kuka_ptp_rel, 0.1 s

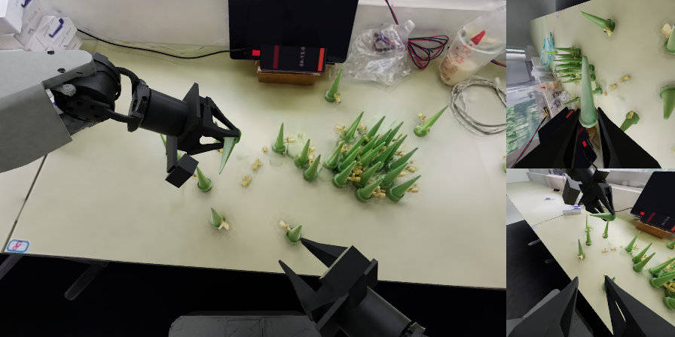R joints 40 -31 13 133 -7 -21 14, 306 -93 145, 66 59 -46, 66 -75 -1, 42. L joints 49 49 -79 -101 -33 -29 25, 504 8 147, 5 -77 -63, -15 62 -77, 27. Camera 263 -30 530, 43 -1 -91, -1 -100 0

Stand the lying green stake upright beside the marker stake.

R: GRIP(43.7)
L: PTP_REL {A1 -0.29, A2 0.52, A3 0.44, A4 0.64, A5 3.96, A6 0.62, A7 0.97}
L: GRIP(0.0)
